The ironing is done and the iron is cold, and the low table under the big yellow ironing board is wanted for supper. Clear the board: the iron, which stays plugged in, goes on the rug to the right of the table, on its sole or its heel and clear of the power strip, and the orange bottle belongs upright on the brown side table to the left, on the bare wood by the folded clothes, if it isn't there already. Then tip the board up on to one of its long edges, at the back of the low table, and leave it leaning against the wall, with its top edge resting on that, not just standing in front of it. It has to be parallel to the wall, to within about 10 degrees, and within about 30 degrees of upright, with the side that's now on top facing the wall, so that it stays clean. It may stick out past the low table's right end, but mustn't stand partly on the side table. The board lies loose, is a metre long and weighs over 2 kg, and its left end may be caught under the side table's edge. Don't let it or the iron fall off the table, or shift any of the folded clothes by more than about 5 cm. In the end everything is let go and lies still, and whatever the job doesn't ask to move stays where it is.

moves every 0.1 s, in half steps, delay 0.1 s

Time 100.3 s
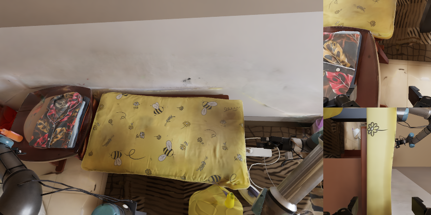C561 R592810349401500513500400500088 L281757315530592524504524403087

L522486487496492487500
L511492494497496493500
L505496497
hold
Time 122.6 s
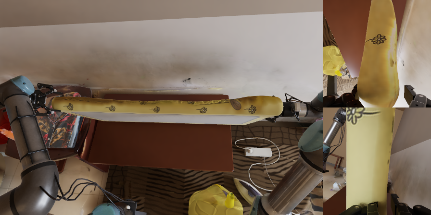C561 R578748372400500508508468594025 L357694367575564516508468594076

R502498527490500501490 L499490546490500503512
R502498527490502501490 L498488544490500503512
R503498523492502501490 L489484537492500501512
R503498521492502501490 L483478532492500501500
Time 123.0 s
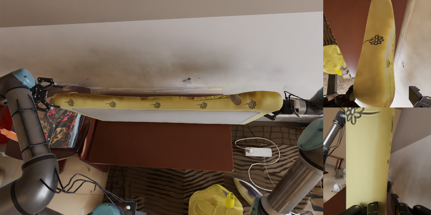C561 R579748375400500508508471595025 L357692372575565513508472596087

R501498518492500501490 L478474527494500501500
R502498516494500501490 L476474523
R502498516494500501490 L474472523494500501500
R502498516494500501490 L473472522
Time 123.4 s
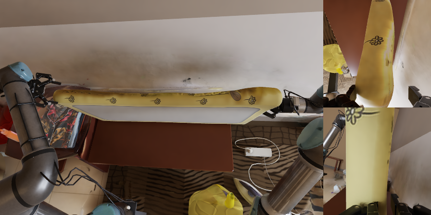C561 R579748377400500508508474596025 L355689375574566511508474596087

R502498516494500501490 L470470524494500499500
R501498518494500501490 L470470526494500499500
R502500514 L477476519
R503500521492500501490 L475480506
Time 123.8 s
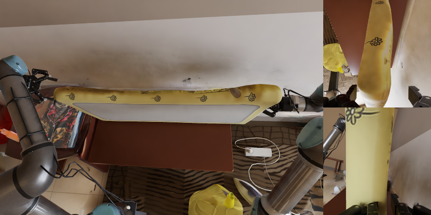C561 R579748379400500508508476597025 L352686378574566510508477597087

R504500529488500502490 L475482492
R503500537486502502490 L470484484
R504500539484502502490 L471486480
R504502541484502502490 L472490472
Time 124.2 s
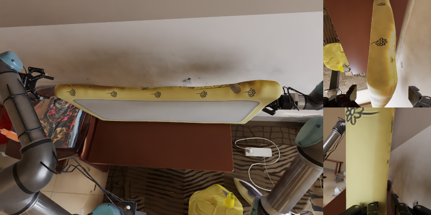C561 R579748382400500508508480598025 L349683378575566509508478597087

R504502541484500502490 L475494466
R504504543484500502490 L475496462
R504504543484500502490 L478498458
R504506543484500502490 L478496456
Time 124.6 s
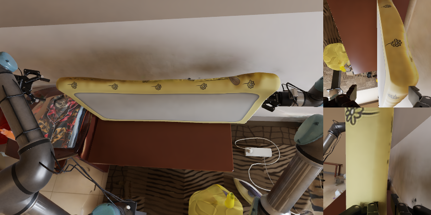C561 R579748387400500508508487599025 L346682374575566509508478597087

R506508543484500502490 L478498454
R506510543484500502490 L478498454
R506512543482500501490 L478498454
R506510545482500501490 L483498465
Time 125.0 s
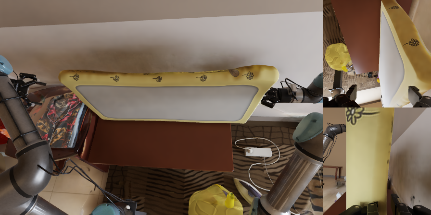C561 R580748392400500508508494599025 L344682369575566509508478597087

R505510547482502501490 L487500476
R503508549480502501490 L492500487
R502506541484500502490 L497500493
R502506543484500502490 L499500496
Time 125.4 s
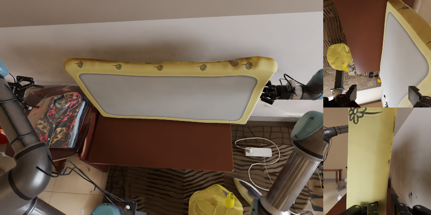C561 R581749397400500508508502600024 L342682366575566509508478597087

R502506541484500502490
R502506543484500502490
R502506541484500502490
R502506539484500502490
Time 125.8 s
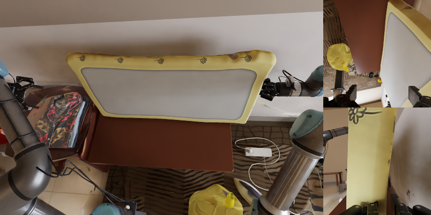C561 R581749402400500508508508599024 L342682365575566509508478597087

R501506535486500502490
R501506533486500502490
R500506528488500502490
R500506526490500501490
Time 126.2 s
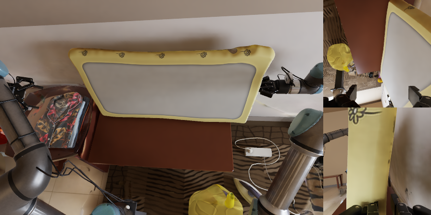C561 R582750406400500508508515599024 L342682365575566509508478597087

R501504524490500501490
R501504520492500501490
R501504518492500501490
R501504518494500501490
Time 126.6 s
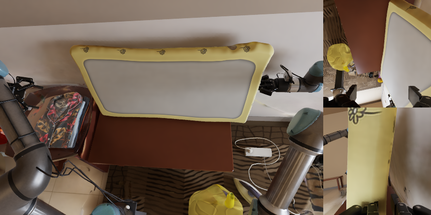C561 R582750409400500508508519598024 L342682365575566509508478597087

R500502516494500501490
R500502516
R500502514494500501490
R500502512
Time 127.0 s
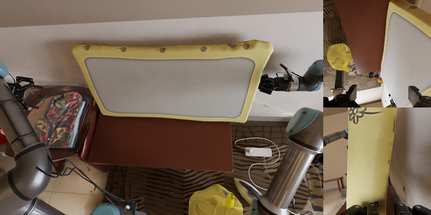C561 R582751411400500508508521597024 L342682365574566509508478597087

R500502512
R501502510496500499490
R501502510
R501502510496500499490
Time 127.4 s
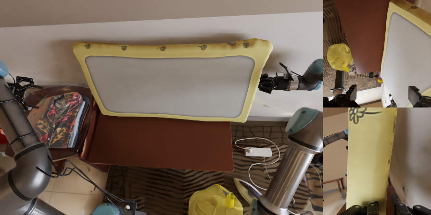C561 R582751412400500508508523597024 L342682365574566509508478597087

R501504510
R501504510
R501502510496500499490
R501502510
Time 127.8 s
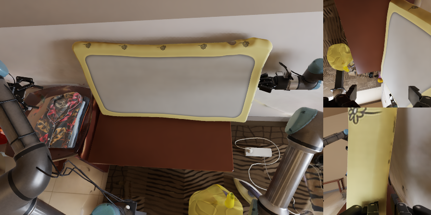C561 R582751413400500508508524597024 L342682365574566509508478597087

R499502510
R499502510496502501490
R499502508
R499502506
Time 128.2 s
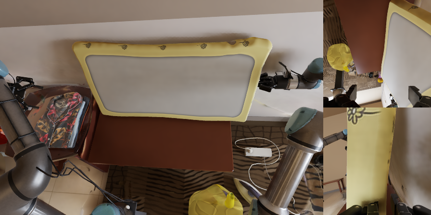C561 R582751414400500508508526596024 L342682365574566509508478597087

R499502506
R499500504
hold
hold
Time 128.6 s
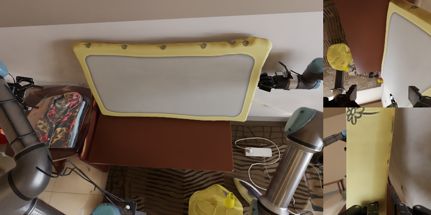C561 R582751415400500509508527596024 L342682365574566509508478597087

hold
hold
hold
R500500500500498500523
R500500500500498500523
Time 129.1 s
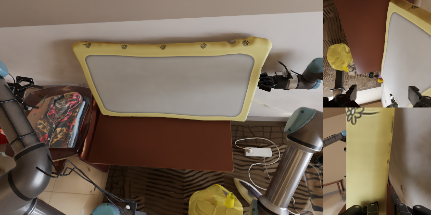C561 R582751415400500509509527596024 L342682365574566509508478597087

R500500500500498500523
R500500498500498500523
R500500498500500500522
R500502498500500500505
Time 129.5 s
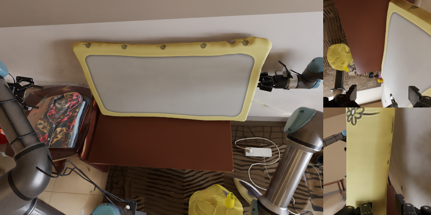C561 R582751415400500508508527596044 L342682365574566509508478597087

hold
hold
hold
hold
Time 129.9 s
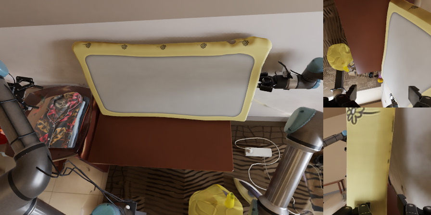C561 R582752415400500508508527596047 L342682365574566509508478597087

hold
hold
hold
R499494490500500500529
R499492478500500500529
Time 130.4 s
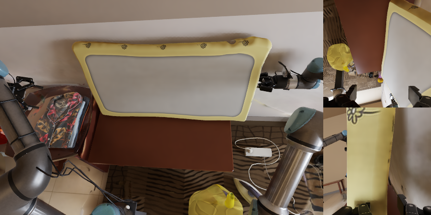C561 R582752415400500508508527596047 L342682365574566509508478597087

R499494478500500500529
R498492469500500500540
R497492465500500500533
R496492469500500500517
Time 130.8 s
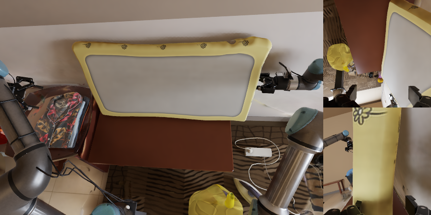C561 R582751412400500509508527596074 L342682365574566509508478597087

R509494477500500500512
R522498485500500500507
R534500491
R542500492
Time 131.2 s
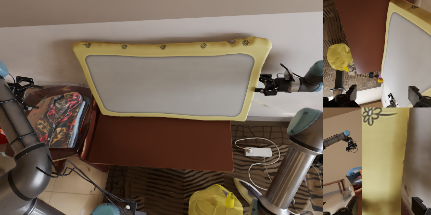C561 R583750409400500509508526596088 L342682365574566509508478597087

R535500495
R535502497
R533504497
R533504497
